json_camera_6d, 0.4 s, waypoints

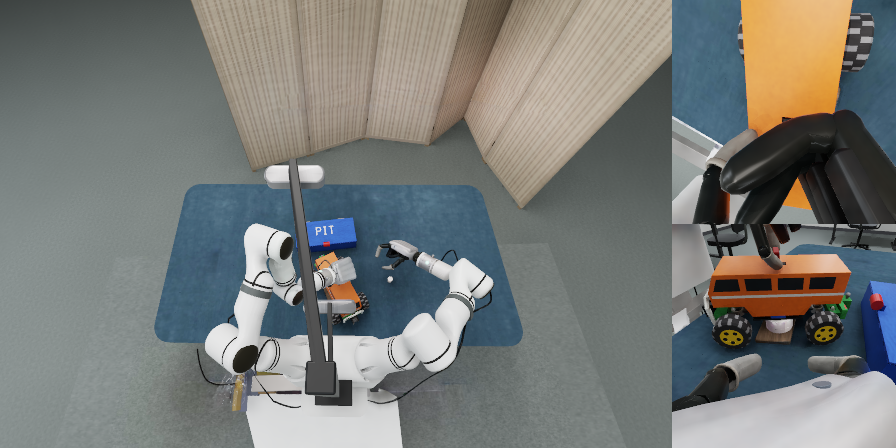R 178 147 1253, -83 52 21, -40 -80 44, 43, tips -2 89 131, -16 126 153, -14 79 81, -30 80 71, -46 83 61. L 7 209 1181, -16 55 82, 86 -33 38, 43, tips 2 84 132, 20 122 148, 18 80 81, 34 81 71, 54 79 71. Camera 1288, -1 -48 -88
{"right": {"position": [0.178, 0.147, 1.253], "rotation": [-0.400, -0.281, -0.872, -0.399, -0.804, 0.442], "gripper": 0.043, "thumb": [-0.002, 0.089, 0.131], "index": [-0.016, 0.126, 0.153], "middle": [-0.014, 0.079, 0.081], "ring": [-0.030, 0.080, 0.071], "little": [-0.046, 0.083, 0.061]}, "left": {"position": [0.007, 0.209, 1.181], "rotation": [-0.482, -0.767, 0.423, 0.863, -0.330, 0.384], "gripper": 0.043, "thumb": [0.002, 0.084, 0.132], "index": [0.020, 0.122, 0.148], "middle": [0.018, 0.080, 0.081], "ring": [0.034, 0.081, 0.071], "little": [0.054, 0.079, 0.071]}}

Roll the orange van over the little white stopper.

{"right": {"position": [0.163, 0.150, 1.245], "rotation": [-0.419, -0.143, -0.897, -0.474, -0.808, 0.350], "gripper": 0.086, "thumb": [-0.004, 0.077, 0.142], "index": [-0.013, 0.143, 0.153], "middle": [-0.014, 0.079, 0.081], "ring": [-0.030, 0.080, 0.071], "little": [-0.046, 0.083, 0.061]}, "left": {"position": [0.007, 0.209, 1.181], "rotation": [-0.482, -0.767, 0.423, 0.862, -0.331, 0.383], "gripper": 0.056, "thumb": [0.002, 0.084, 0.132], "index": [0.020, 0.122, 0.148], "middle": [0.018, 0.080, 0.081], "ring": [0.033, 0.081, 0.071], "little": [0.054, 0.079, 0.071]}}
